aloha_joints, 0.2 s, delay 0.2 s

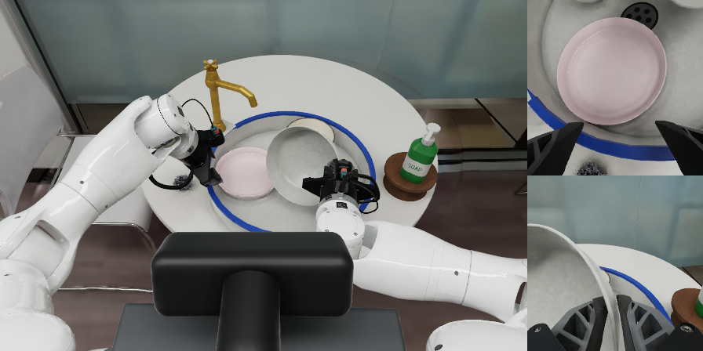R joints -43 -39 8 -116 67 -5 -75, 516 -176 187, 96 -16 -24, -16 -99 2, 5. L joints 37 -57 -39 -75 6 43 -59, 574 109 113, 35 -33 -88, -91 -33 -24, 62. Camera -54 -11 818, 65 0 -76, 1 -100 0
[0.643, -1.002, -0.677, -1.315, 0.099, 0.745, -1.031, 0.85, -0.742, -0.681, 0.136, -2.020, 1.162, -0.086, -1.302, 0.07]

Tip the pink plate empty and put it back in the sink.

[0.696, -1.036, -0.648, -1.386, 0.123, 0.767, -0.975, 0.65, -0.830, -0.682, 0.110, -1.934, 0.793, -0.120, -1.303, 0.00]
